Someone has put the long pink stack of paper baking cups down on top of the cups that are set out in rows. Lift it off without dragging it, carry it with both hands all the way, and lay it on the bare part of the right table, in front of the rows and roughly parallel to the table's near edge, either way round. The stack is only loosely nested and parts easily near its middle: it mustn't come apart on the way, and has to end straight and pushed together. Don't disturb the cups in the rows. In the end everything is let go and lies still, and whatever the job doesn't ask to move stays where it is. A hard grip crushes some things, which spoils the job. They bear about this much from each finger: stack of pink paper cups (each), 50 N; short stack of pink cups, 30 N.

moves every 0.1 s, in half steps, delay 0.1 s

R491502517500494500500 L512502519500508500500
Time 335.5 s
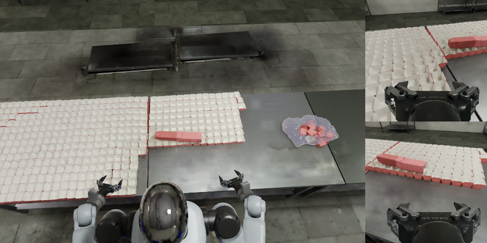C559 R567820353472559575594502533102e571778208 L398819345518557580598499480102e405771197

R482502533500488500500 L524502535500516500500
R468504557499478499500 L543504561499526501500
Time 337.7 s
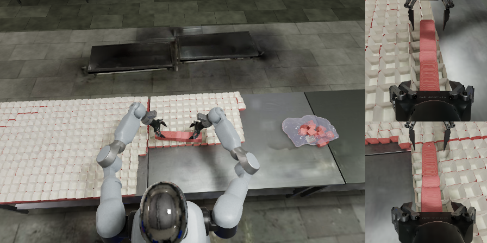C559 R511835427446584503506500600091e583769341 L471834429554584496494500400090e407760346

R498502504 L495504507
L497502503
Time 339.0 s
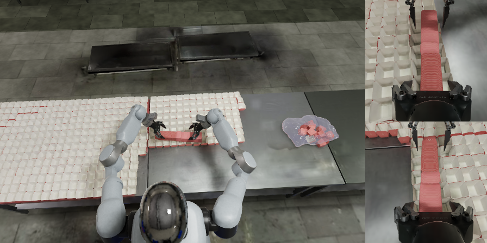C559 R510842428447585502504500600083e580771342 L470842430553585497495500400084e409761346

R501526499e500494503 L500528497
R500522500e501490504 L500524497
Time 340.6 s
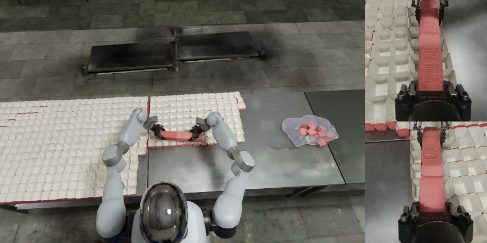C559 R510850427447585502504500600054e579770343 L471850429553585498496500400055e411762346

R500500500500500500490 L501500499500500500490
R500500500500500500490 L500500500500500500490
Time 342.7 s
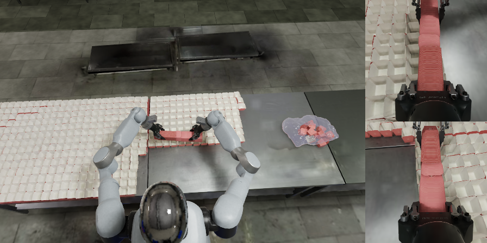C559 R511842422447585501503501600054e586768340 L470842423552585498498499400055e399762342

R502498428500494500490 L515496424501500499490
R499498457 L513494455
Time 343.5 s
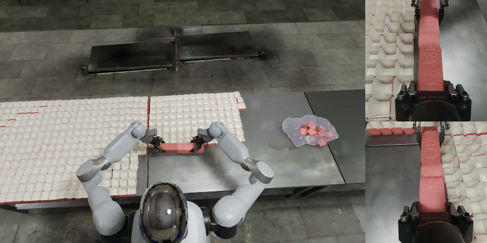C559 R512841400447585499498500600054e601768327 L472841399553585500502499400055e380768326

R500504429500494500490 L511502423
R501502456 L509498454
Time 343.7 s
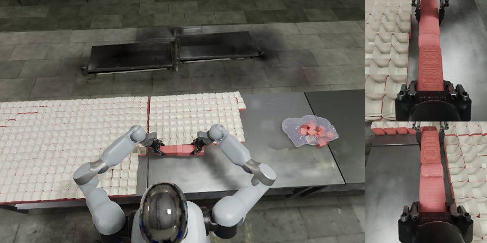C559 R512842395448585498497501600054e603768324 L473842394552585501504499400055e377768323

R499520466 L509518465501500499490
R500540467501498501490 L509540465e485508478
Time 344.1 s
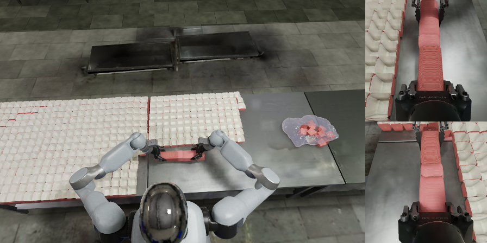C559 R513847388447585497496500600054e606769319 L473847386553585502505499400055e374770318

R496530484 L504528483
R497530494 L505530493
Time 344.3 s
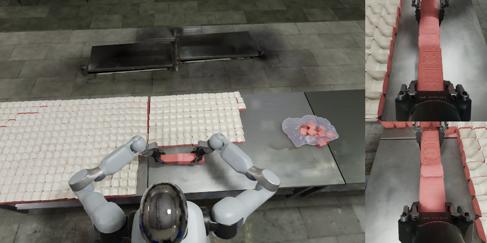C559 R513851385447585497495501600054e607771318 L474851383553585502506499400055e373771317

R497532494 L505532493
R496528496 L504526496
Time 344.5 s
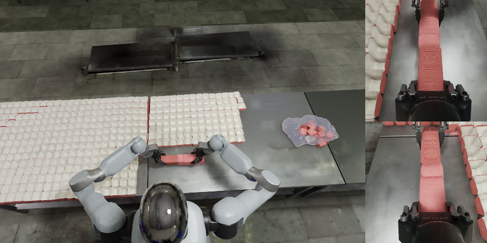C559 R513854384447585497495501600054e606771317 L474854382553585502505499400055e373772316

R496522498 L503520497
R496518498 L503516500
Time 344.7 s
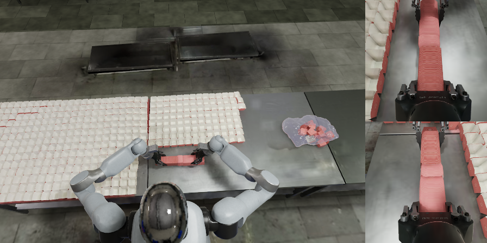C559 R513856384447585497495501600054e606772317 L474856382553585502506499400055e374773316

R496516501 L503514500
R496514501 L503514500
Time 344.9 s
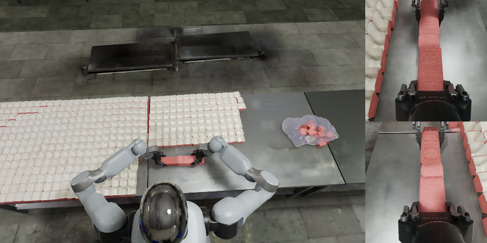C559 R513857384447585497495501600054e606773317 L474857382553585502505499400055e374773316

R496514501 L503514500
R497514500 L506514500e501494507
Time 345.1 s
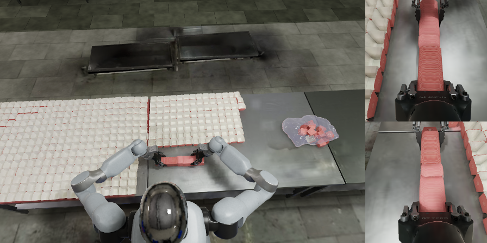C559 R513859384447585497495501600054e605773317 L474859382553585502506499400055e374774316

R496512501 L504510502e498492507
R496506501 L501504501
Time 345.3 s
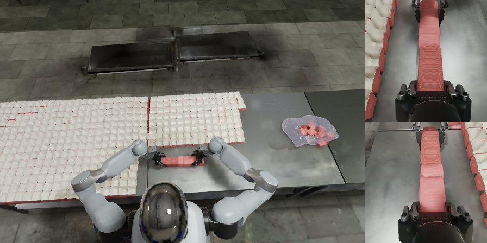C559 R513860384447585497495501600054e605774317 L474860381553585502505499400055e375773316

R494502503
R496500501
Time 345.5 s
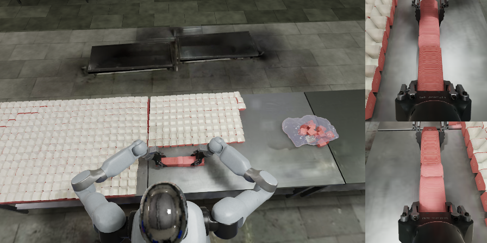C559 R513861384447585497495501600054e605774317 L474860382553585502505499400055e374773316

R496500501
R496500501
R496500501
R496500501
R496500501
R497500500
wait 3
R497498500500498500526 L501498499500500500526
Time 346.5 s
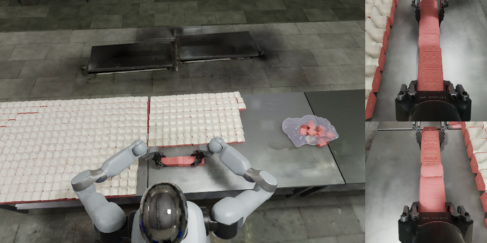C559 R513861384447585497495500600054e605774317 L474861382553585502506499400055e374773316

R497498500500498500526 L501498499500500500526
R503502500499500499521 L496502501501498501521
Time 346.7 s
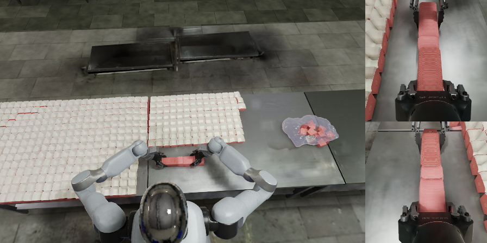C559 R512860384447585497494500600066e605774317 L475860381554584502505499400066e375773317

R509506498499500499507 L490506504500498503506
R507504499 L491506502
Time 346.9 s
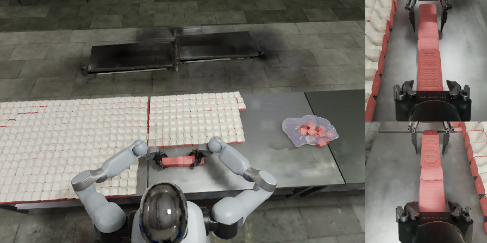C559 R511860384447585497494500600078e604774318 L475860382554584503505500400079e375773317

R507504499 L494504500
R506502500 L497502497
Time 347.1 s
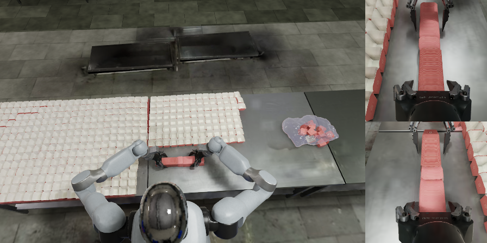C559 R511860384447585496494500600079e604774318 L474860382553585503506500400080e375773317

R506502500
R508466500500500500505 L492466497500500500506
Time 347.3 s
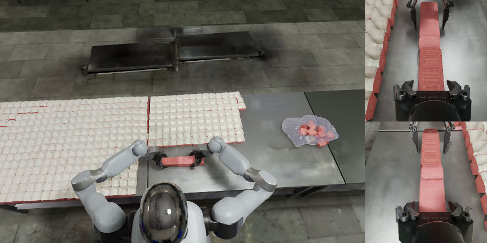C559 R512860384447585496494500600079e605774317 L474860382553585503506500400080e374773317

R515432502500500500505 L485432498500500500506
R518398508 L483400505501500499505
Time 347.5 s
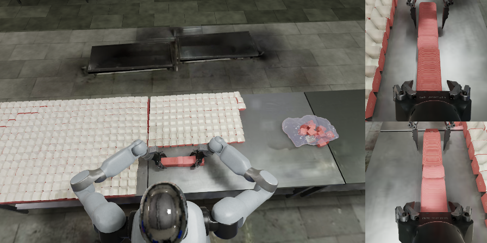C559 R513857383447585495494501600082e606772317 L473857381552585502506499400082e373771316

R518386508 L484390501
R510428505 L492430500
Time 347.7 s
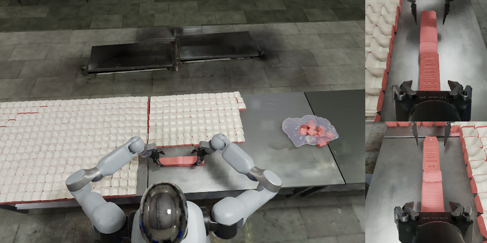C559 R516847383447585495494502600084e609769317 L471847381552585502506499400085e370767316

R500472506 L500474500
R497498497 L503502494
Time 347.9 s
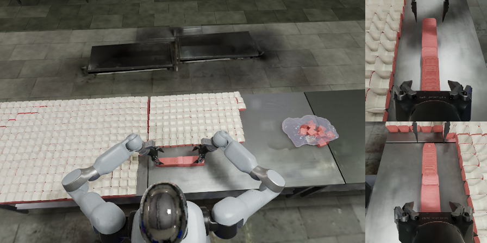C559 R517841384447585497494500600084e610766316 L470840382553585503506500400085e368765315

hold
hold
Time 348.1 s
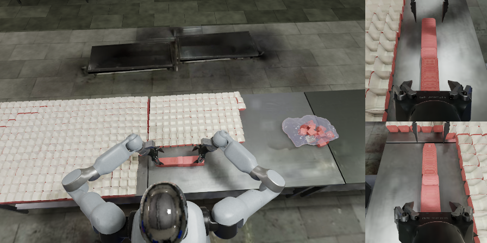C559 R517841384447585497494500600084e610766316 L470840382553585503506500400085e368765315

hold
hold
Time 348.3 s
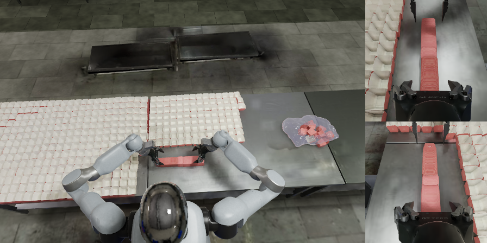C559 R516841384447585497494500600084e610766316 L470841382553585503506500400085e368765315

hold
hold
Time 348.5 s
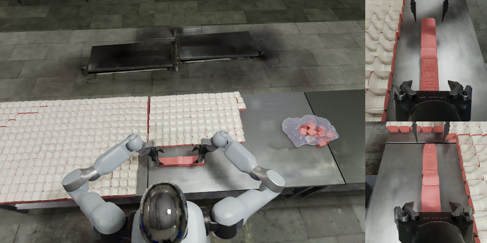C559 R516841384447585496494500600084e610766316 L470841381553585503506500400085e368765315

hold
hold
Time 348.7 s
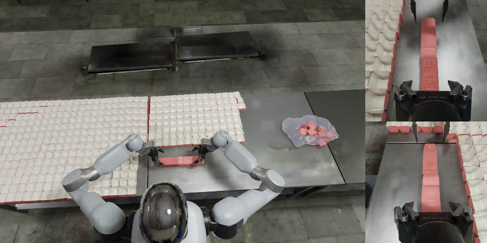C559 R516841384447585496494500600084e610766316 L470841381553585503506500400085e368765315

hold
hold
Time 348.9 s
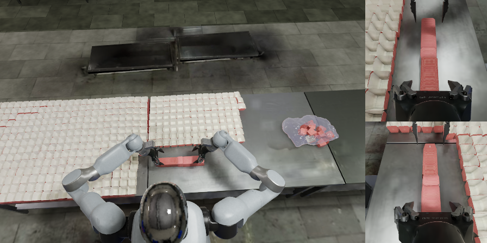C559 R516841384447585496494500600084e610766316 L470841381553585503506500400085e368765315

hold
hold
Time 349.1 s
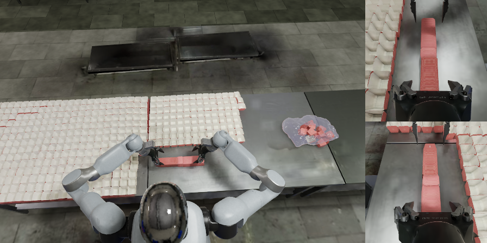C559 R516841384447585496494500600084e610766316 L470841381553585503506500400085e368765315

hold
hold
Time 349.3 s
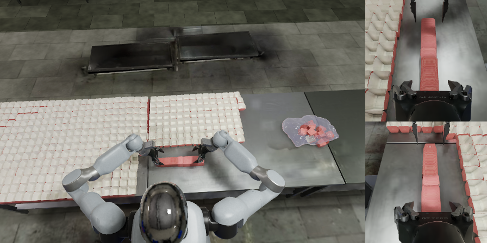C559 R516841384447585496494500600084e610766316 L470841381553585503506500400085e368765315

done
